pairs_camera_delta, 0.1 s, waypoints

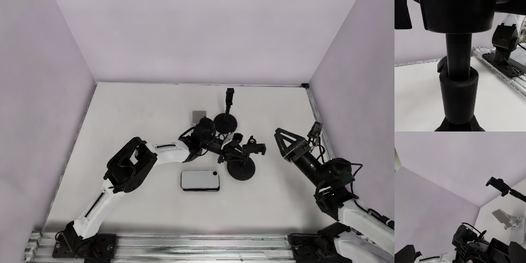R 258 10 726, -61 -73 31, 28 17 95, 94. L 176 92 846, 93 35 -10, -35 77 -54, 16. Camera 888, 1 -55 -84

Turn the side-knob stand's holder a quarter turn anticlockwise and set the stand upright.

R: position x=-7 y=+3 z=+7 rotation rx=-1.2 ry=-0.3 rz=+1.3 | L: position x=-15 y=-57 z=-11 rotation rx=+4.5 ry=+1.3 rz=-10.5 grip=-16
